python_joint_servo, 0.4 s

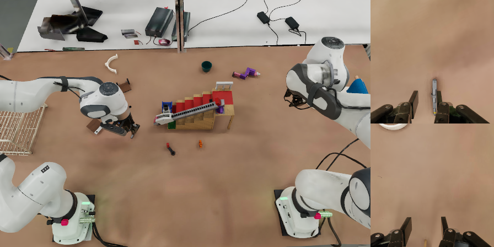R joints -12 -26 16 -144 8 119 82, 403 -483 286, 0 0 -100, -99 -12 1, 48. L joints 53 54 -83 -141 67 121 125, 361 271 87, -6 -2 -100, 39 92 -4, 31. Camera -157 -10 1206, 44 0 -90, -2 -100 -1
right.servo_j([-0.206, -0.452, 0.279, -2.519, 0.143, 2.078, 1.432])
right.gripper.move(0.048)
left.servo_j([0.919, 0.950, -1.455, -2.465, 1.167, 2.110, 2.188])
left.gripper.move(0.031)

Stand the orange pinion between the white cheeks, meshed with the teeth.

left.servo_j([0.916, 0.918, -1.421, -2.502, 1.253, 2.152, 2.130])
left.gripper.move(0.032)
